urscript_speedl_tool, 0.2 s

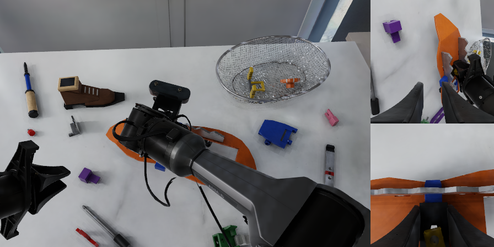R -27 560 346, 16 86 48, 95 0 -32, 28. L -215 479 210, 49 65 58, 36 -76 54, 21. Camera 643, 0 83 56, 100 0 0

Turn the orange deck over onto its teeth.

speedl(in_tool([0.319, -0.031, -0.150, 0.79, 0.62, 0.46]), a=5) # right
rq_move(254) # right
speedl(in_tool([0.026, 0.242, 0.119, -0.18, -0.50, -0.60]), a=5) # left
rq_move(187) # left
